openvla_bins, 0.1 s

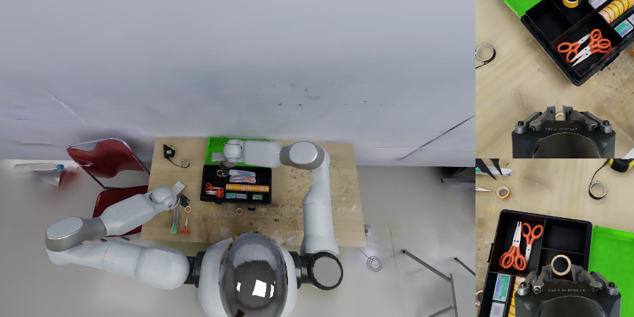R -89 75 1398, -26 35 90, -9 -94 34, 33. L -254 209 1356, 17 15 97, 75 62 -23, 14. Camera 1465, 0 -35 -94

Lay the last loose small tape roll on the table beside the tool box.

128 127 127 128 128 128 0 128 128 128 128 128 128 37
